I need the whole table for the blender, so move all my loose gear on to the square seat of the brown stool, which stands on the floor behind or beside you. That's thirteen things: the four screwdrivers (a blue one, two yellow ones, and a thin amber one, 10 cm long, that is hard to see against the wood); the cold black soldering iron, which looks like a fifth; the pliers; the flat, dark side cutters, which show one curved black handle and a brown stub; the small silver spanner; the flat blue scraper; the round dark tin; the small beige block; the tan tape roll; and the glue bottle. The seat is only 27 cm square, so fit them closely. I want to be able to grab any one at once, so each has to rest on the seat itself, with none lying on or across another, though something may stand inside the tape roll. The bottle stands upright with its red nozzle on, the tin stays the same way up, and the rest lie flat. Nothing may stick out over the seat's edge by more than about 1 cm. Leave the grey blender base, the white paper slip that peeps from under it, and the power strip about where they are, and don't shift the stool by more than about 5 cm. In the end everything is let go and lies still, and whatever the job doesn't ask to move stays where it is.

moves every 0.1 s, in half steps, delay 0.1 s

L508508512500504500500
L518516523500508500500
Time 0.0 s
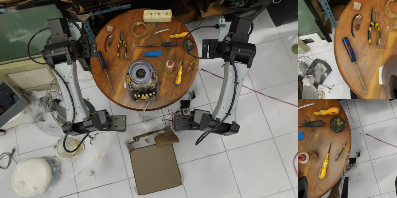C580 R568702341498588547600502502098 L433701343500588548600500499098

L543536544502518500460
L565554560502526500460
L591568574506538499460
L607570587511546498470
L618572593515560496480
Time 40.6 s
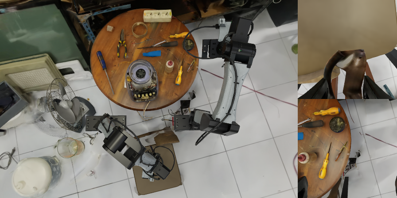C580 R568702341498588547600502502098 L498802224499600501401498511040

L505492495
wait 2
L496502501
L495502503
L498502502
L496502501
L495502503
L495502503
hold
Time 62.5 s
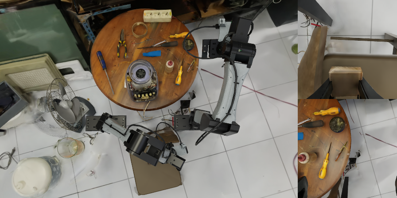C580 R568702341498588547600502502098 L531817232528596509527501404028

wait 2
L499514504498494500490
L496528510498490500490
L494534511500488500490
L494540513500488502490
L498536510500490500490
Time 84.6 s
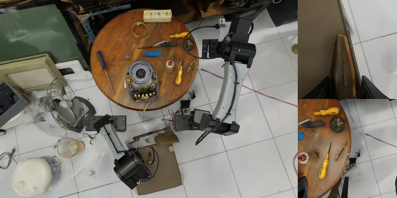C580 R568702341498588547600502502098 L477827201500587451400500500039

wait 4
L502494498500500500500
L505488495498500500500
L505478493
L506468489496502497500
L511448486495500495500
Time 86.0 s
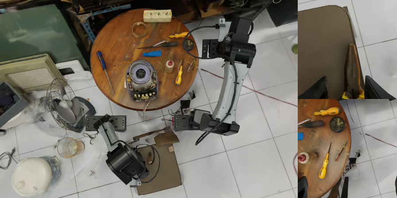C580 R568702341498588547600502502098 L482814201506586449400502493045

L587404620520404512506
L574410638523398518500
L546412652524400524500
L526412660524402528500
L499408662521410530500
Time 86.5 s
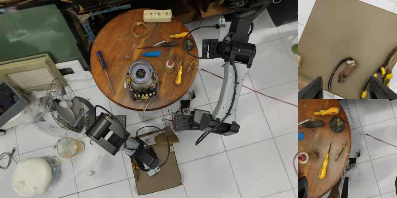C580 R568702341498588547600502502098 L501791221530589465421502438053

L483402659519414530500
L462396652517422529500
L447394647515426531500
L430394642513428533500
L418394638509428534500
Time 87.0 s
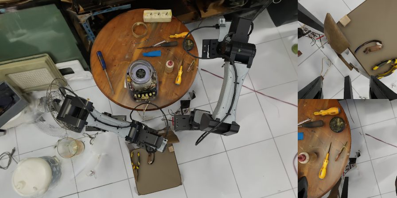C580 R568702341498588547600502502098 L503769249533593486465499406053

L407396632507426534500
L399398629504424535500
L390404624500416536500
L385406619496410536500
L379416607493404531500
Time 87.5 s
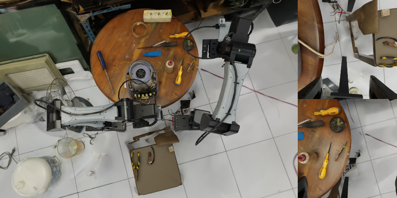C580 R568702341498588547600502502098 L492747276523597502519498402053

L379424595491402527500
L379438581488400522500
L383446572487402518500
L388460566487402514500
L392468563488402510500
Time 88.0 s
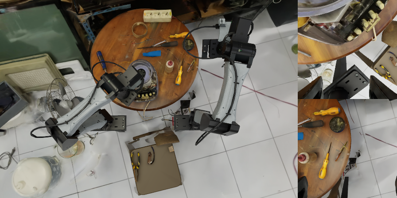C580 R568702341498588547600502502098 L473734300509599508579498439053

L395486568489404506500
L398498576491406505500
L404520591491416503500
L411536611496424501500
L422554629500440500500
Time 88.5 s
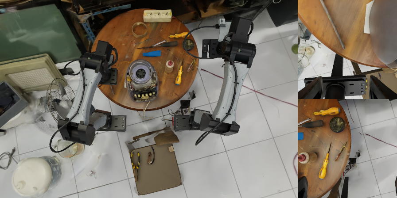C580 R568702341498588547600502502098 L452736317501600501600499502053

L432564639504452501500
L444568643508466501500
L450570642510476502500
L463562624510484502500
L470554607508488501500
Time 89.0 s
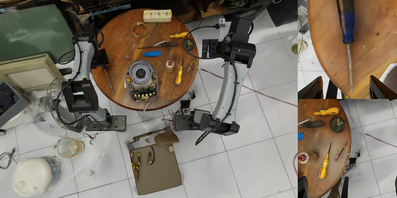C580 R568702341498588547600502502098 L439753342501600496596500530053

L482536574508492501500
L487526551508494501500
L492508525506496503500
L494498513
L495492505
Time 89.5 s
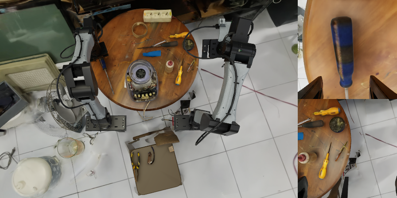C580 R568702341498588547600502502098 L437761354501600499595499532053

L495492503
L496492501
L496492501
L494494499
L495496495
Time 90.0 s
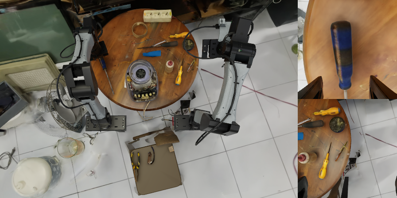C580 R568702341498588547600502502098 L436761356501600501594499533053

L497498493
L497498493
L498498498
hold
hold
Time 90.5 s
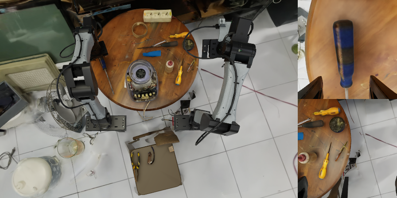C580 R568702341498588547600502502098 L436760355500600500594500534053

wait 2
L500510498
L500518498
L501532496
L501546494
L501552492
L500548498
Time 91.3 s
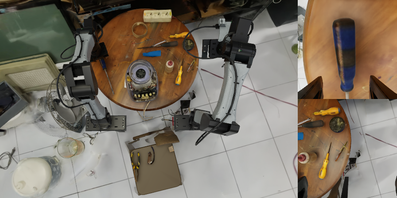C580 R568702341498588547600502502098 L436764354500600498594501534053

L500540502
L499534504
L499526504
L500524502
L500524502
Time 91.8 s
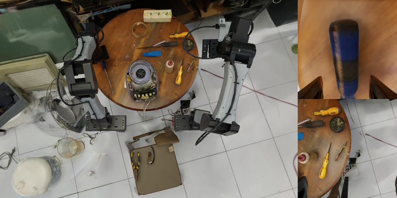C580 R568702341498588547600502502098 L436770354500600499594500534053

L500526498
L500526498
L500524498
L500518498
L500514498
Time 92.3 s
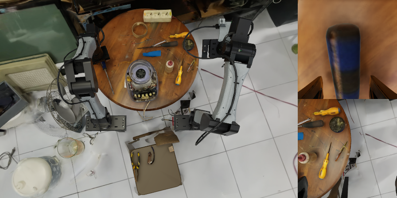C580 R568702341498588547600502502098 L436773354500600499594500534053

L501510496
L501510496
L501510494
L501510494
L501508496
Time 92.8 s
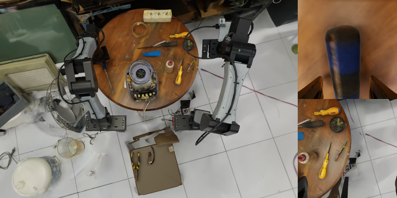C580 R568702341498588547600502502098 L436774354500600499594500534053

hold
hold
hold
hold
hold
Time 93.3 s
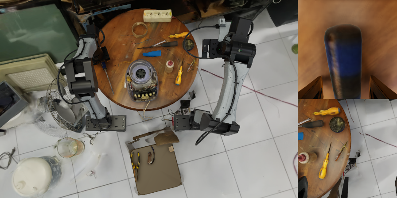C580 R568702341498588547600502502098 L436774354500600500594500534053

L500500498498502498461
L500500498498502498461
L502500498500502498479
L502500498500502500488
L502500498500502500488
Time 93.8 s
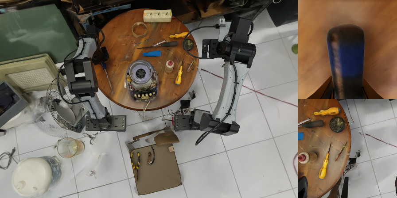C580 R568702341498588547600502502098 L436774354500600500594500534027

L502500498500502500488
L502494500
L502488500
L502476500
L502466502502502498490
L510442502506508499490
L515422505510512500490
L532384505516528501490
L548354504522542502490
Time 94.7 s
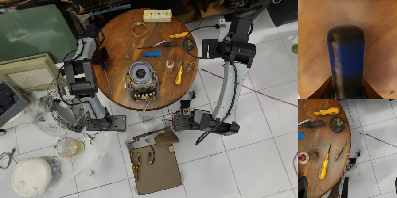C580 R568702341498588547600502502098 L436771352500600498595501531027

L568332493522562502490
L577324478520572503490
L582328461518578503490
L584334449515582505490
L587342429515586505490
